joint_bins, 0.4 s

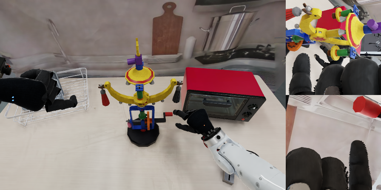R joints -74 -48 41 -73 -63 0 -54, 489 -142 130, 32 75 -57, -75 -16 -64, 33, tips -11 -132 194, -3 -179 191, -4 -127 90, 6 -125 86, 10 -127 69. L joints -11 2 5 -119 113 -21 60, 397 223 398, 77 -2 -64, -8 -99 -8, 50, tips -41 127 192, -32 185 187, -11 134 94, -1 132 80, 10 126 67. Camera 95 -10 697, 69 2 -72, 0 -100 -3

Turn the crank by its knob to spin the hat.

128 122 132 129 143 126 144 102 128 128 128 128 128 128 128 128 128 128 128 128 128 128 128 129 131 129 131 128 132 133 145 128 128 128 128 128 128 128 128 128 128 128 128 128 128 128
